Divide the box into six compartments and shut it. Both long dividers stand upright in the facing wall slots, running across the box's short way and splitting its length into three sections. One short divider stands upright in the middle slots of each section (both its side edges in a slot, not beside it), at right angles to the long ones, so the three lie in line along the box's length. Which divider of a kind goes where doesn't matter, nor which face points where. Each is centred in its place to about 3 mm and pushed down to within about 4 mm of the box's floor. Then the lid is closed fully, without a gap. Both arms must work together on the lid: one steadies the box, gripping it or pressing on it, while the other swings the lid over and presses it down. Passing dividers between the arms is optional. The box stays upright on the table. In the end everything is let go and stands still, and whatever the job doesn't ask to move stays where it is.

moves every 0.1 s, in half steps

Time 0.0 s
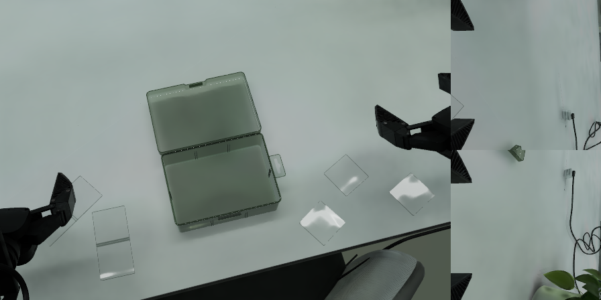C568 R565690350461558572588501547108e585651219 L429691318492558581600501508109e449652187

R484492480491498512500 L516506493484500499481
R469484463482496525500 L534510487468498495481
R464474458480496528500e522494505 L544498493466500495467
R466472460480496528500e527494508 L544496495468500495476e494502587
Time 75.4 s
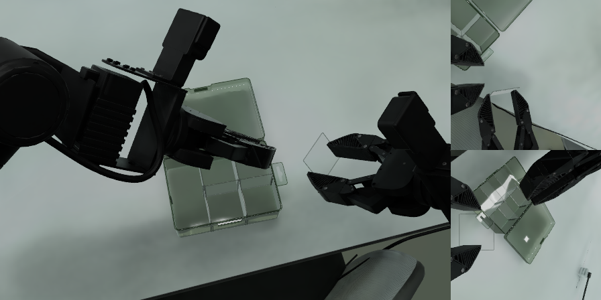C568 R531681317440570540557502582048e634590258 L513670316566574513566451444026e419615252

R481492494507496508500 L508488502493490494500
R482492496505498507500 L506490501495492495500
R478488499506498509500 L505488503495490495500
R478490499506496509500 L505490503495490497500
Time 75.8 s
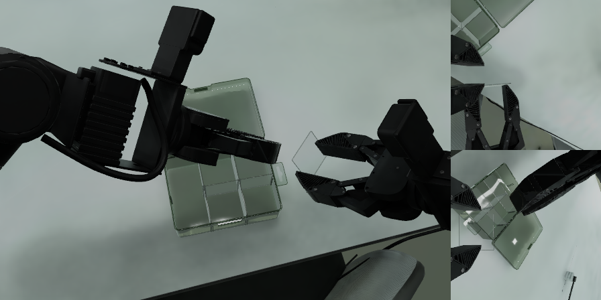C568 R527678316435564542555501584048e634591258 L514668316567572515568446450026e420617251

R484494499505496505500 L504492501497492497500
R488496499505498505500 L506492501497494497500
R486494499505498505500 L506492501497494497500
R488496499505498505500 L503492503497494497500
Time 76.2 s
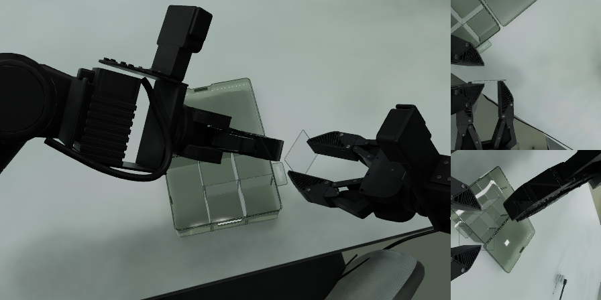C568 R524677316432560543553500585048e634592258 L515667316568572516570444455026e420617250

R487492501505498505500 L504492501497494495500
R492498498 L502494502
hold
hold
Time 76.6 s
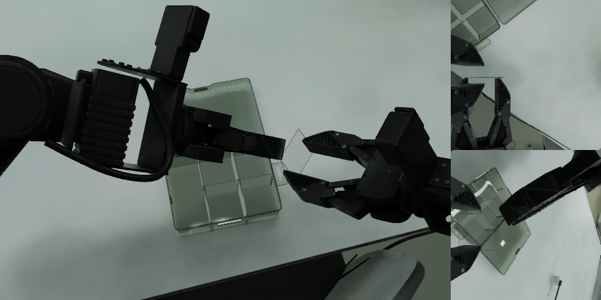C568 R523676316431558543553500585048e634593259 L515667317569571517570442457026e421618250

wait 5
R500500502500500502490 L525516507
L548534514498498500500
L546534506
L526526502
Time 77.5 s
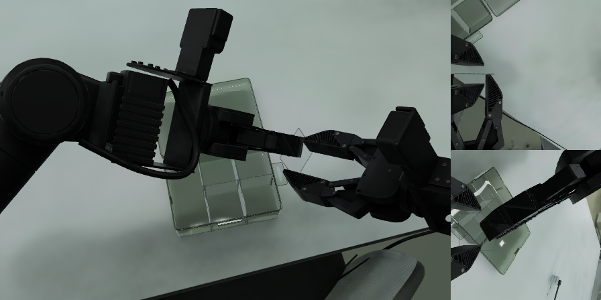C568 R523676317430557543553500585048e634593259 L522671319569571517570442458026e425620252

L510514502498500502474
L507506497498502500474
L500502498500502500482
hold
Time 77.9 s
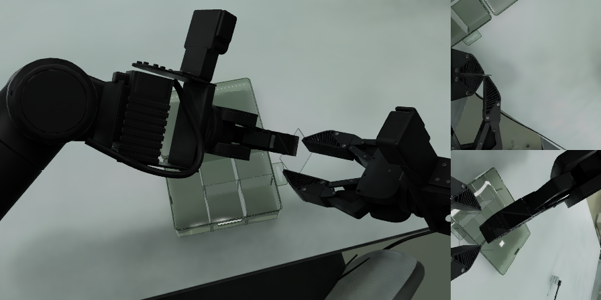C568 R523676316430557543553500585048e634593259 L523672319569571516570442458001e426620253

hold
hold
hold
R502498498500500500515
R502498498500500500515
